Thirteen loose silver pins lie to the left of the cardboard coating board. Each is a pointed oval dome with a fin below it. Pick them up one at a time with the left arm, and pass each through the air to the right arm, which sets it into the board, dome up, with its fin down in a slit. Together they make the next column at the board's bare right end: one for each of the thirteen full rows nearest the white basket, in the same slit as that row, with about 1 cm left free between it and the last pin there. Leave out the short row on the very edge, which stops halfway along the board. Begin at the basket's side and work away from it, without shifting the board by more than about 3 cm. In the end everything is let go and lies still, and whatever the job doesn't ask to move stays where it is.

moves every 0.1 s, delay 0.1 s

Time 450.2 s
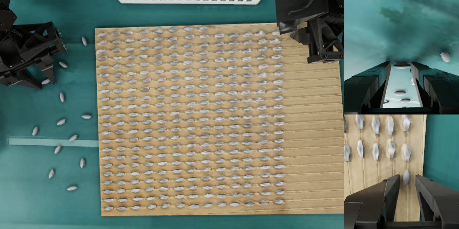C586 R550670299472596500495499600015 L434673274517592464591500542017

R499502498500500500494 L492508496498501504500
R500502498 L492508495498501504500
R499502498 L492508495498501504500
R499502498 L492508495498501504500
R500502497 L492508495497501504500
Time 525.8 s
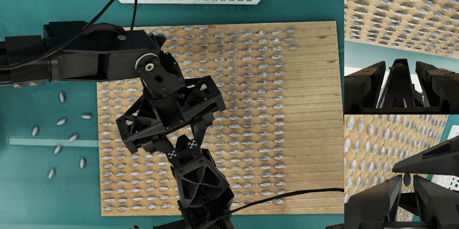C586 R499648248467569564469428562006 L501651244525582449590499543029

R510488487497502500500 L497489508502502499500
R515489484497502498500 L495487510502503499500
R523494490494503497500 L490491511502507499500
R528500497492504496500 L486494511502511499500
R534508507489506495500 L480502509502514501500
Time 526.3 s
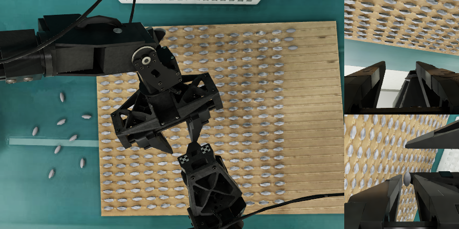C586 R504645245470573562471432567006 L498649246522582448593499537029

R537513512488507494500 L476508507502517503500
R528511511491506495500 L480508505502513503500
R528513514491506495500 L480508505502513503500
R532515515489506495500 L478510506502516503500
R528513514490506495500 L479510506501514503500
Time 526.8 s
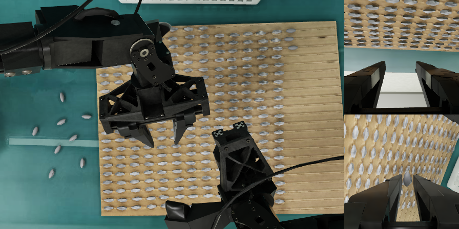C586 R518649251480584551474445579006 L490650247508584446599498513029

R527513518489507495500 L478510505502514503500
R530515519488507495500 L476511502502516503500
R527515517490506496500 L478511503502514503500
R526515520489506496500 L478508502502515502500
R527516522488506496500 L477505501502517502500
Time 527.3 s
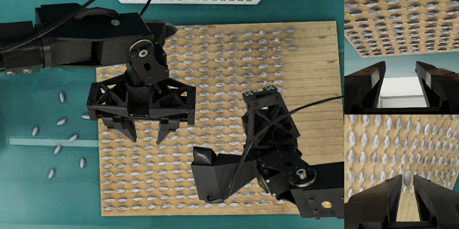C586 R528653259487590541479457588006 L484652248498585448600498493029

R525515520489507496500 L479503501502515501500
R524514523489507496500 L479504501502515501500
R525516524488506496500 L478504501502516501500
R522515525489507497500 L478504501502515502500
R522515527488508498500 L478504500502515502500
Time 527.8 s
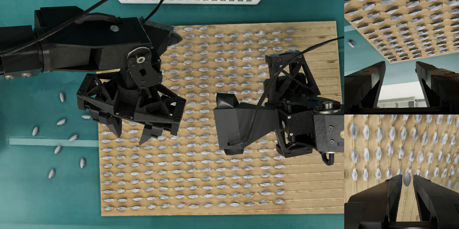C586 R538658270493596527485472595006 L477653249487586451596498471029

R522515527487507498500 L478504500503517501500
R519513525489507498500 L479504500502516501500
R519516524489507498500 L477506499502518501500
R518519521488506497500 L475506499503520501500
R515521516490505498500 L473506498503522501500
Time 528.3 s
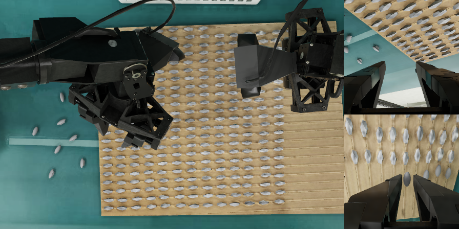C586 R546662284496599514493486599006 L470655248477588458586498449029

R512522510492504498500 L473506498503523500500
R507518501494502498500 L473507497503523500500
R504514497496501497500 L474507497503522500500
R503512495497501497500 L474507496503523500500
R503510494497500497500 L475507496503523500500
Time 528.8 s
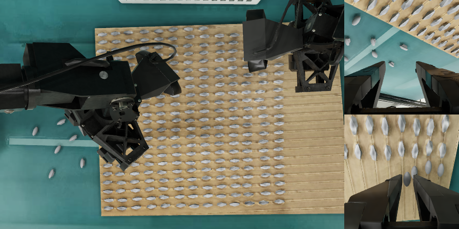C586 R549666289497600508497492600006 L461658246467589470564498424029

R501507495497500498500 L476508495503523500500
R501506494 L476508495503523500500
R501506494 L476508494502523501500
R501506495 L476507494502523500500
R500506495 L477507493502523500500
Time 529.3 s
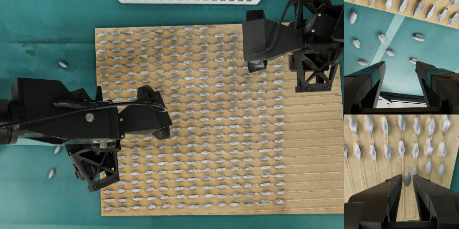C586 R549666289497600508496492600006 L452661243461591486532499405029

R501506495 L478507493502523499500
R501506495 L478508493502523499500
R500506495 L478508492502523499500
R500506495 L478507492502524500500
R500506495 L479508492502524500500
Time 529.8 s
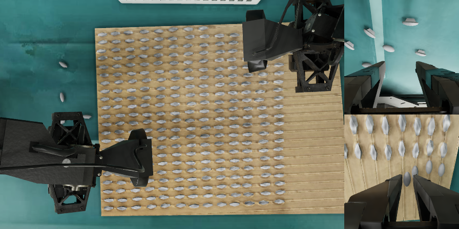C586 R549666288497600508496492600006 L445663238462592498502499400029

R501507495 L480508492502523500500
R501507495 L481507492502522499500
R500506495 L482508494501519500500
R501507495 L484509496501517500500
R500506495 L487512500502511501500
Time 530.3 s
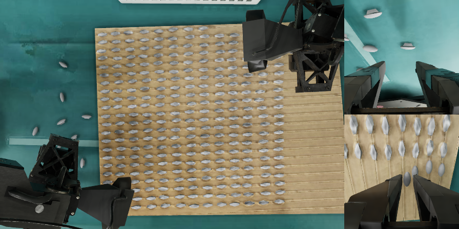C586 R549666288497600508496492600006 L439666232466594510468499405029

R500506495 L490512503502508501500
R500506495 L491512505502505503500
R500506495 L491511505502504503500
R500506495 L491510506503503503500
R500506495 L492510507503502503500
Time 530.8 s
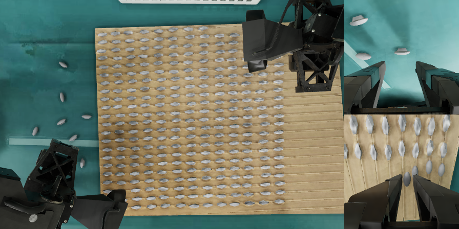C586 R549666288497600508496492600006 L438668231468594512463500407029

R500506495 L493509506502502503500
R500506495 L493507506502502503500
R500506495 L494504505502501502500
R500506495 L497501504
R500506495 L497501504
R500506495 L496502504
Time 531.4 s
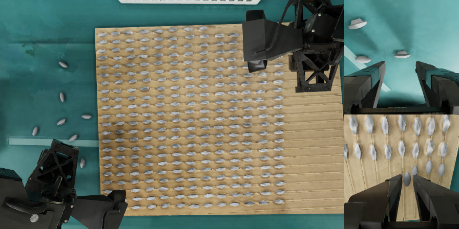C586 R549666288497600508496492600006 L438669231468594512463500407029

R501507495 L498502504
R500506495 L498502504
R500505496 L497502504
R500504496 L498502504
R500504496 L497502504
R500504497 L498502504
R500505496 L498502503
R499504496 L498502503
R500505497 L498502503
R500504497 L498502504
R500504497 L498502504
R500505497 L498502504
R500504496 L498502504
R500504497 L498502503
R499504496 L498502504
R500504496 L498502504
R500505497 L498502504
R500504496 L499502503
R499504496 L498502503
R500505497 L498502503
R500505497 L498502504
R500504496 L498502504
R500504496 L498502504
R500505496 L498502504
R501506497 L497504504502500502500
R502508497498498498500 L495507504503499503500
R501510497498498498500 L494510505503499504500
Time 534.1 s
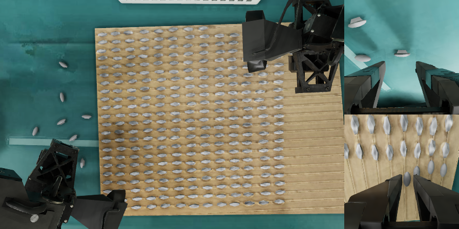C586 R549666288497600507496493600006 L437669232468594513463500407029

R502512496497499497500 L494512506503500504500
R502511496497500498500 L495510505503501504500
R502511496498501498500 L495510505503500503500
R502511496498501498500 L496510505502501503500
R502510496498501498500 L495509505502501503500
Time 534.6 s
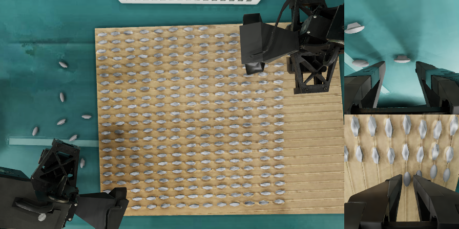C586 R549669288498600506495494600006 L437672232465593514464500407029

R503511496498501497500 L495508505502501503500
R504511497498501497500 L495508504502500503500
R503509497498501498500 L496507504502500502500
R502507497 L496506504502501502500
R502505496 L495506505502501502500
